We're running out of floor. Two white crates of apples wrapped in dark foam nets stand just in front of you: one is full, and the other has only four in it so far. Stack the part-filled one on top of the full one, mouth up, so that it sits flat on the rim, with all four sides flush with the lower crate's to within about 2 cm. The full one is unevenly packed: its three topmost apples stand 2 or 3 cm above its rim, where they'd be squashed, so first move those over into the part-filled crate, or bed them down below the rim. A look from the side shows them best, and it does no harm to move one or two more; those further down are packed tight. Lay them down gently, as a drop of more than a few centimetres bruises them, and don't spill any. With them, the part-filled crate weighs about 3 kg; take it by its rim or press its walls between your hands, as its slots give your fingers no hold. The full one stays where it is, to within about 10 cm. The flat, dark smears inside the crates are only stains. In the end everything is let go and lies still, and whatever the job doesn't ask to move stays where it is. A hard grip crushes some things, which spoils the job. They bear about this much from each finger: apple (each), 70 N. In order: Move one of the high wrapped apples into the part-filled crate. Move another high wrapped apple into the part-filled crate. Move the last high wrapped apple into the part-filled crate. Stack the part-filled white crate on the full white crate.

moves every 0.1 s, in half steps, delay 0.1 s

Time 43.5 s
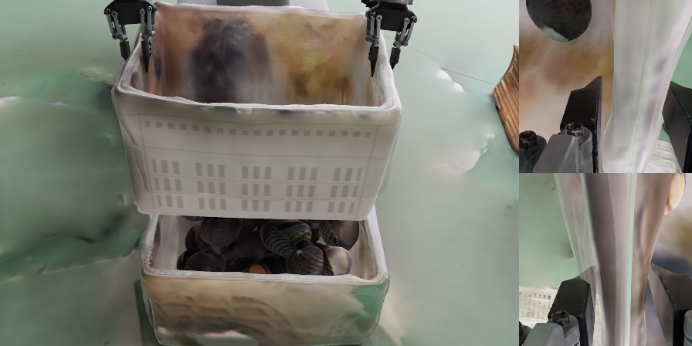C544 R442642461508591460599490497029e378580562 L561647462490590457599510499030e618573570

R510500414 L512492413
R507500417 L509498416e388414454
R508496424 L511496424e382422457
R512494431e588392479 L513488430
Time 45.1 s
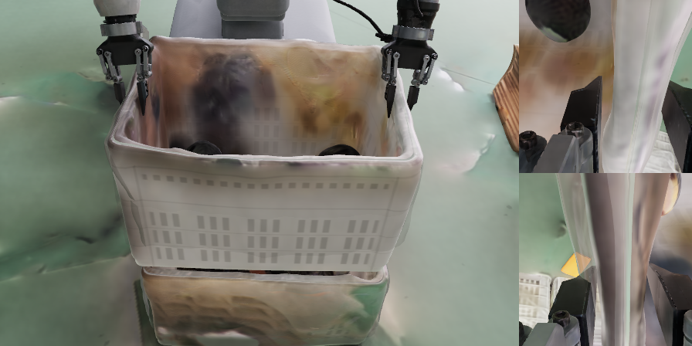C544 R444644433509591460599489497029e408557549 L564648434491590457600509499030e578548553

L500496497
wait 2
R498504501 L497502500502500499490
R498510504503500500490 L498506501
R500510506 L498510504
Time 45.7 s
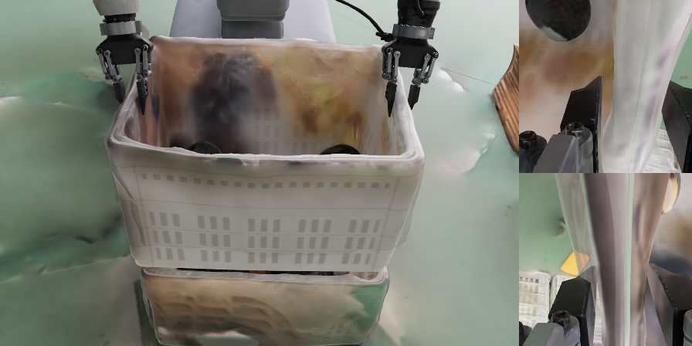C544 R444644432509591459599488496029e408556549 L564647434492590457600509500030e578548554

R500514506 L500516506
R498518507 L498518507
R499522508e508494501 L498520510
R499520508e511490501 L498518510
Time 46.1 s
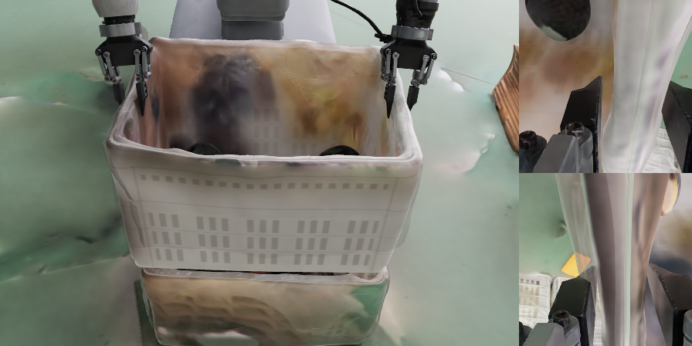C544 R444645432509591460599488496029e408557549 L564648434492590456600509500030e578548553

R499516508 L499518508
R500514506 L498518507
R500516506 L498520507e490500495
R500518506 L498522507e489502494
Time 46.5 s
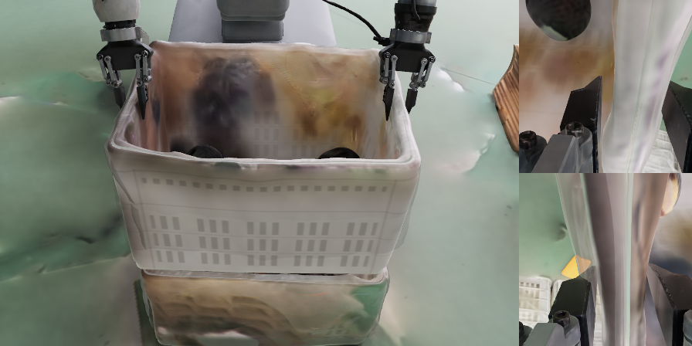C544 R444647433509591460599488496029e409556549 L563650434492590457600509500030e578548553

R500522506 L499520508
R501522504 L501522507
R500522506e512496495 L500524506
R500522506e513494497 L500524506
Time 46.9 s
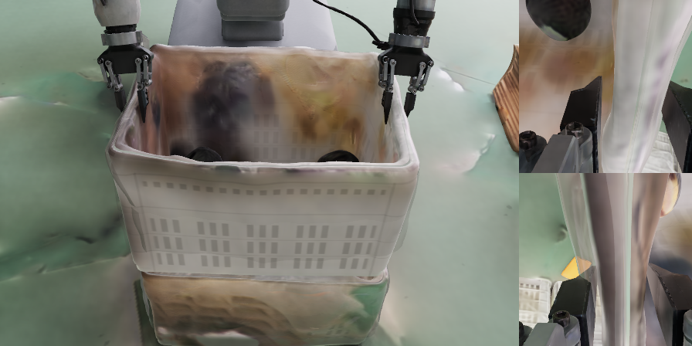C544 R444649433509591460599488496029e409556548 L563652434492590456600509500030e577548553

R500500500500500500490 L500500500500500500490
L500500500
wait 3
R501502502 L500502503
R503502503 L501502504
R502502506 L502502506
R504506507 L504504507
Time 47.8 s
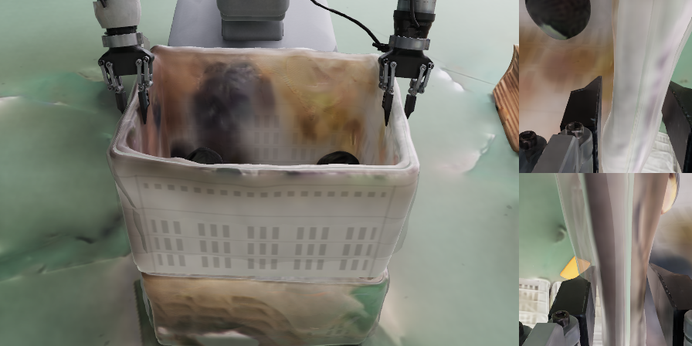C544 R444650433510591460599488496029e410555549 L564653434492590456600509500030e577549553

R502510506 L502510506
R501512504e508492501 L500512506
R500514503e511492501 L500514506
R498516504 L500514506
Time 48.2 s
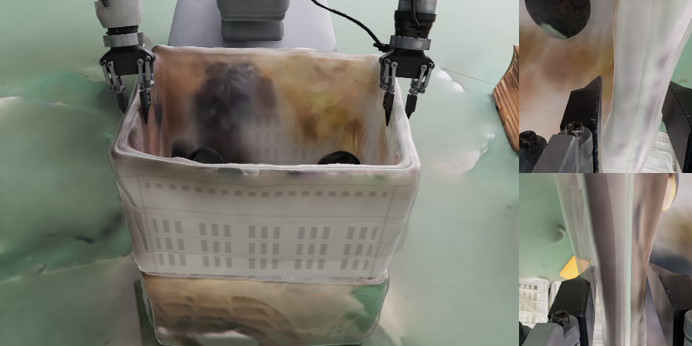C544 R445650433510591459599487496030e411554549 L564653435492589456600509500030e577548553

R500516506501500502540 L498514507502500499540
R498514507501500502540 L497512505502500499540
R496510511501500502540 L500512516504502499540
R495512518503498503521 L507524529506502498521
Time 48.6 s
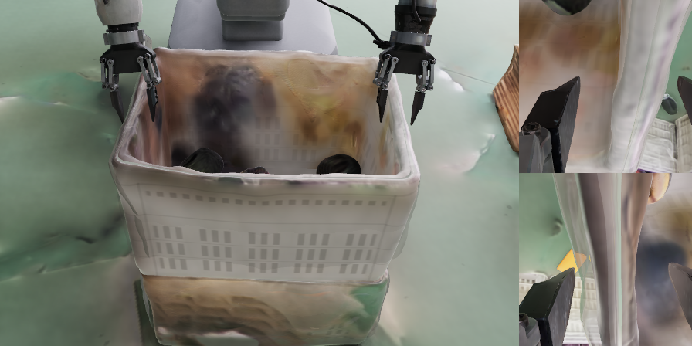C544 R445648432511590457599486496060e412553550 L563649432491587452599510500061e578547554

R494494524501498504507e500480518 L507504536506500498508
R495478528498500504500e497472527 L506490540503500497500
R494470539495500504516 L508482549499500496516
R494474551494500502516 L510486560499500496516
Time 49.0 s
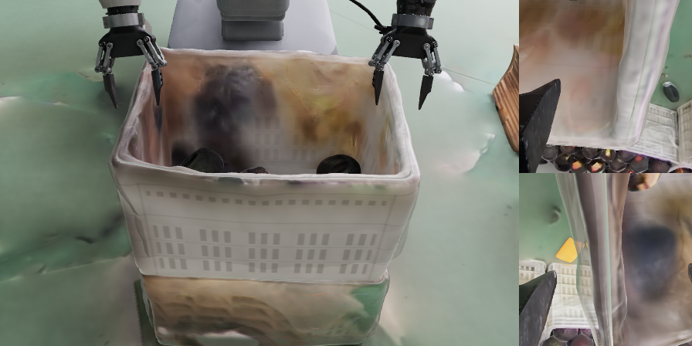C544 R446639434511588453599486497076e410548555 L563641434490585448599511499077e579543560

R493476562493500504511 L508490576497500497511
R495478571491498505500 L509490583495500497500
R497490564493498504500 L506506577499502496500
R498504552497498503500 L504518563503502497500
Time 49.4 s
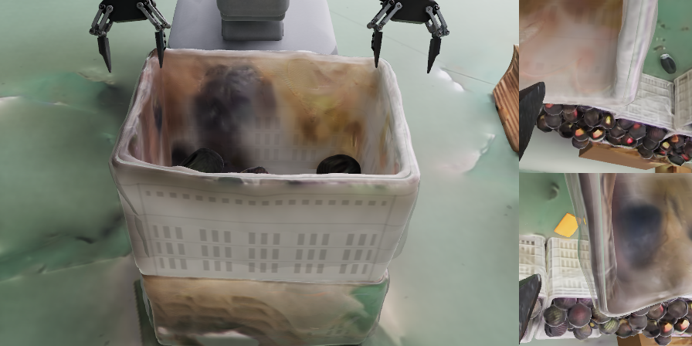C544 R446628443510582444599486498089e404541567 L564629443491579440599511499090e584535573

R495520534 L506532543506500498500
R493526519505500503500 L508540530509500498500
R491530514507500505500 L507546526510500496500
R492530512505500503500 L507544523510500496500
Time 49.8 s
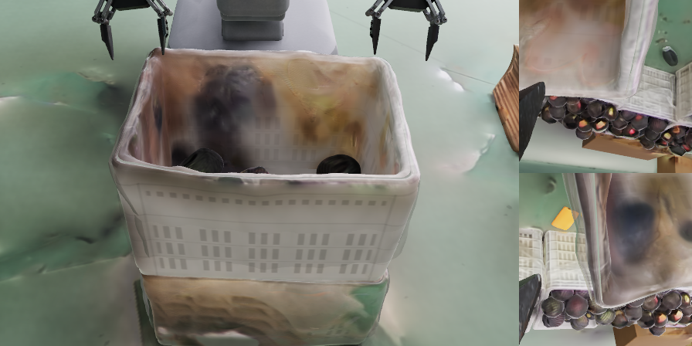C544 R446625447511581442599486499089e402540572 L563626446490578438599511498090e586533579

R491530511505500503500 L506542522510500496500
R491528511505500503500 L507542520510500496500
R494522508 L506530516507500496500
R497514505 L504518510
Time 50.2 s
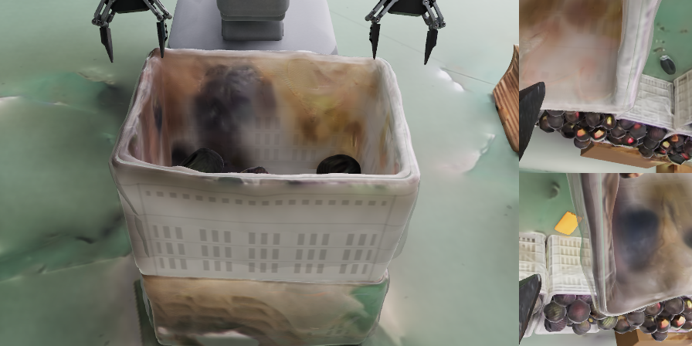C544 R445627448510582443599487498089e402540571 L564630448491580440599510499090e586533578

R498508504 L501510504
R498504501 L501506502
hold
hold
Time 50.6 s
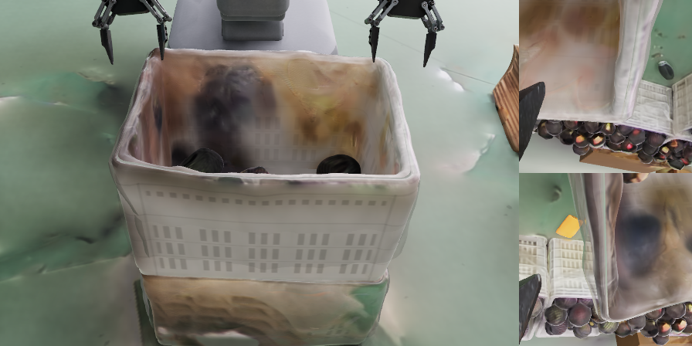C544 R445629448510582444599487498089e402540571 L564632449492580441600509499090e585534578

hold
hold
hold
hold
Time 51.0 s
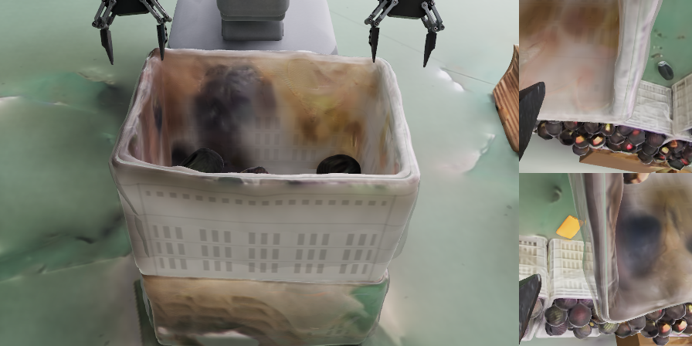C544 R445629448510582444599487498089e402540571 L564632449492581441600509499090e585534578

hold
hold
hold
hold
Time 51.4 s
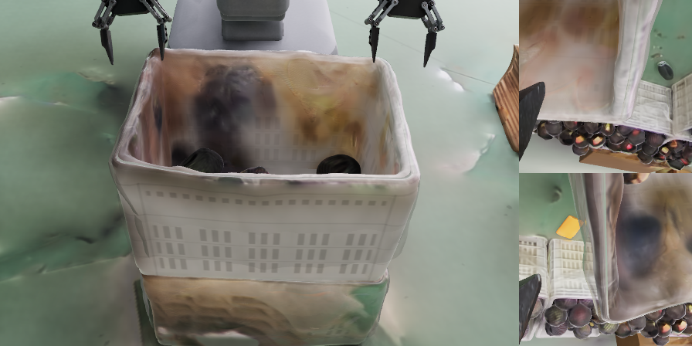C544 R445629448510582444599487498089e402540571 L564632449492581441600509499090e585534578

hold
hold
hold
hold
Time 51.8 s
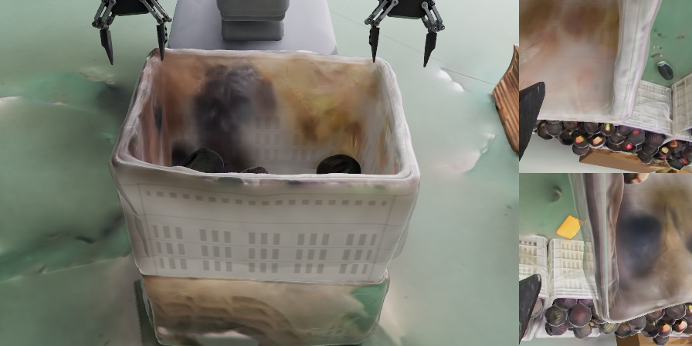C544 R445629448510582444599487498089e402540571 L564632449492581441600509499090e585534578

done
